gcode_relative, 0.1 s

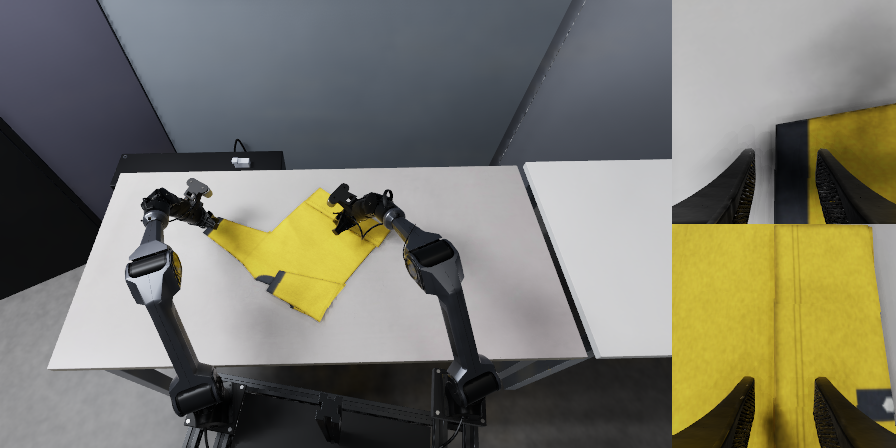R 513 -29 37, 37 46 -81, 77 -63 -1, 34. L 525 379 36, 37 -29 -88, -56 -82 4, 34. Camera -136 -2 1013, 54 -1 -84, -3 -100 -1

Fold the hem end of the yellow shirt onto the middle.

T1 G91 G1 X0.0 Y0.2 Z-2.7 A0.0 B0.0 C0.0 S33.9
T2 G91 G1 X0.2 Y0.0 Z-2.4 A0.0 B0.0 C0.0 S33.8
